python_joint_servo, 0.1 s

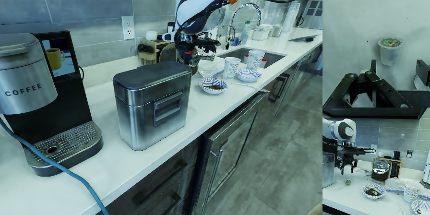R joints 15 25 1 -101 -1 127 -57, 632 177 94, 0 0 -100, -95 31 0, 64. Camera 85 572 401, 74 -40 -54, -47 -88 2
arm.servo_j([0.253, 0.438, 0.022, -1.762, -0.009, 2.212, -0.999])
arm.gripper.move(0.064)

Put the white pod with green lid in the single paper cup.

arm.servo_j([0.253, 0.443, 0.022, -1.761, -0.009, 2.221, -1.000])
